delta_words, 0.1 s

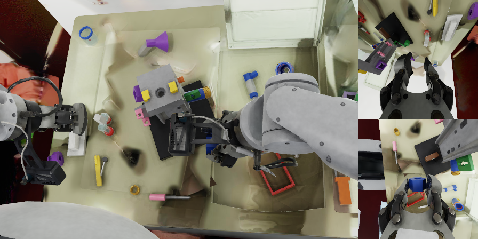R -105 726 210, -58 81 9, 8 -5 100, 43. L -372 671 264, 26 93 27, -97 23 12, 27. Camera 847, -21 92 34, 97 23 0

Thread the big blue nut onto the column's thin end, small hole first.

R left 50 up 3 near 25 tipaway 1 ccw 5 tipleft 4 close 43 L right 0 tipaway 0 open 1
